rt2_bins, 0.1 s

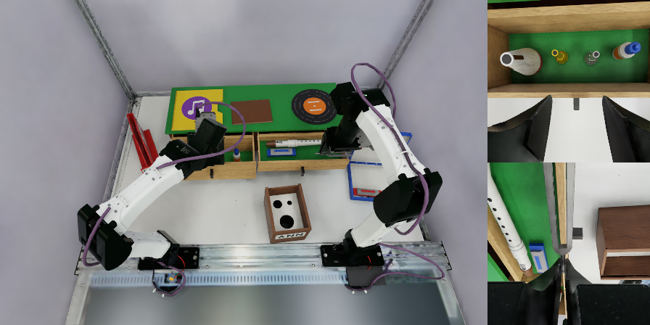R 280 -214 212, 5 -1 -100, -100 0 -5, 4. L 284 160 203, 70 2 -71, 0 -100 -2, 55. Camera -178 35 956, 50 1 -87, -1 -100 -2

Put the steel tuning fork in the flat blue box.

0 125 117 127 126 129 127 255 128 128 128 128 128 128 103
